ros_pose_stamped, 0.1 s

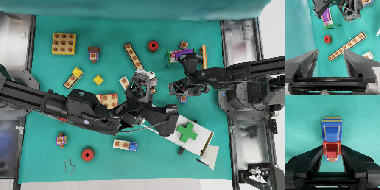R 14 -227 29, -1 -1 -100, 7 -100 1, 30. L -15 -67 260, 54 -46 -71, -75 12 -65, 48. Camera -145 -12 826, 18 -5 -98, 0 -100 5
right_pose: {position: {x: 0.0140, y: -0.2268, z: 0.0287}, orientation: {x: 0.999, y: 0.037, z: -0.007, w: 0.003}}
right_gripper: {position: 0.0303}
left_pose: {position: {x: -0.0152, y: -0.0665, z: 0.2603}, orientation: {x: -0.548, y: 0.743, z: -0.374, w: 0.086}}
left_gripper: {position: 0.0476}

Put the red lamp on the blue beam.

right_pose: {position: {x: 0.0140, y: -0.2279, z: 0.0276}, orientation: {x: 0.999, y: 0.037, z: -0.007, w: 0.008}}
right_gripper: {position: 0.0472}
left_pose: {position: {x: -0.0138, y: -0.0508, z: 0.2671}, orientation: {x: -0.575, y: 0.734, z: -0.353, w: 0.079}}
left_gripper: {position: 0.0473}
